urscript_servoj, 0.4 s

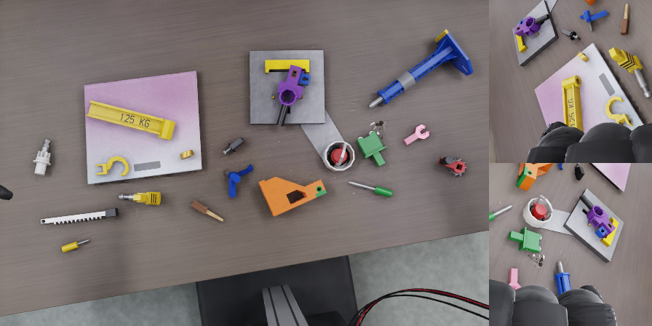R joints -56 -5 65 -69 30 50 85, 388 -448 379, 38 92 -6, -3 7 100, 80, tips -23 -95 202, -13 -197 200, -3 -123 118, 10 -123 107, 24 -120 99. L joints 45 -4 -50 -73 -37 40 -78, 397 430 379, 13 -99 -11, 14 13 -98, 73, tips -50 98 200, -42 187 201, -27 122 116, -12 121 111, 6 120 104. Camera 347 50 1167, 8 -1 -100, -16 -99 0
servoj([-0.9755, -0.0952, 1.1338, -1.2129, 0.5236, 0.8672, 1.4781]) # right
rq_move(36) # right
set_thumb([-0.023, -0.095, 0.202]) # right
set_index([-0.013, -0.197, 0.200]) # right
set_middle([-0.003, -0.123, 0.118]) # right
set_ring([0.010, -0.123, 0.107]) # right
set_little([0.024, -0.120, 0.099]) # right
servoj([0.7813, -0.0703, -0.8781, -1.2773, -0.6482, 0.6909, -1.3663]) # left
rq_move(50) # left
set_thumb([-0.050, 0.098, 0.200]) # left
set_index([-0.042, 0.187, 0.201]) # left
set_middle([-0.027, 0.122, 0.116]) # left
set_ring([-0.012, 0.121, 0.111]) # left
set_little([0.006, 0.120, 0.104]) # left

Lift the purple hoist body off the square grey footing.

rq_move(38) # right
servoj([0.8986, 0.0860, -0.7838, -1.5981, -1.0085, 0.6743, -0.9202]) # left
rq_move(79) # left
set_thumb([-0.042, 0.104, 0.200]) # left
set_index([-0.036, 0.180, 0.201]) # left
